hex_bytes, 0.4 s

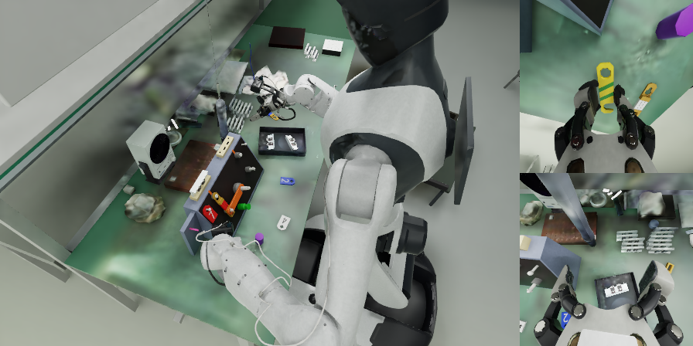R -27 787 952, -80 56 19, 25 3 97, 120. L -95 948 353, 1 97 25, 99 -4 11, 25. Camera 995, 0 79 62, 100 0 0

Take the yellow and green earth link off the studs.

8008008008008008000007EE7FC81B800800800FFF
